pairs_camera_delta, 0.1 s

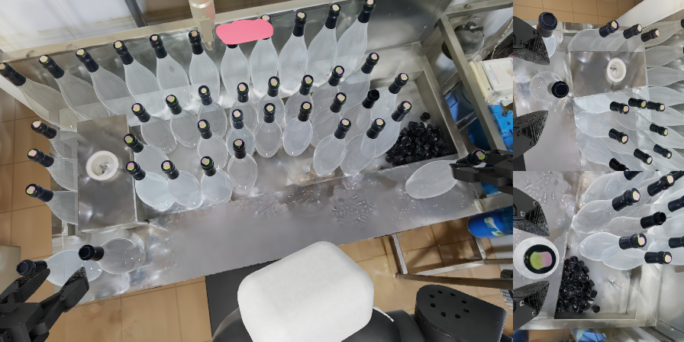R 484 -22 743, -18 -20 96, 93 -36 10, 60. L -349 183 578, -2 -30 95, 100 -4 0, 60. Camera 944, 0 -29 -96

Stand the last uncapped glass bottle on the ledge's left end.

R: position x=+1 y=+1 z=+0 rotation rx=-0.1 ry=+0.1 rz=+0.0 grip=+1 | L: position x=+0 y=+0 z=+0 grip=-1
